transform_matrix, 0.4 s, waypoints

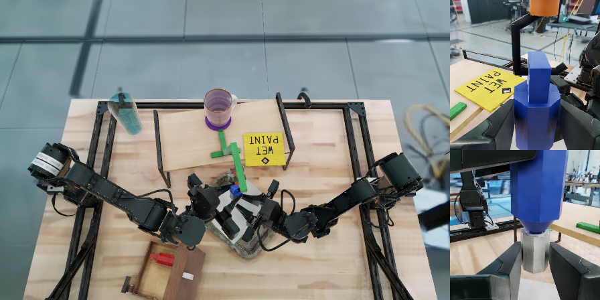R -46 -18 180, 49 87 -1, 87 -49 1, 21. L -47 -8 249, 62 -76 -20, -78 -63 1, 32. Camera -312 4 1072, 43 1 -91, 1 -100 -1
right matrix: -0.004 0.872 0.489 -0.046 0.017 -0.489 0.872 -0.018 1.000 0.012 -0.012 0.180; gripper: 0.021
left matrix: 0.131 -0.776 0.617 -0.047 -0.146 -0.631 -0.762 -0.008 0.981 0.010 -0.195 0.249; gripper: 0.032

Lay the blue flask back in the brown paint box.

right matrix: -0.001 0.873 0.487 -0.045 0.007 -0.487 0.873 -0.018 1.000 0.005 -0.006 0.181; gripper: 0.008
left matrix: 0.135 -0.780 0.610 -0.048 -0.146 -0.625 -0.767 -0.009 0.980 0.014 -0.199 0.248; gripper: 0.020
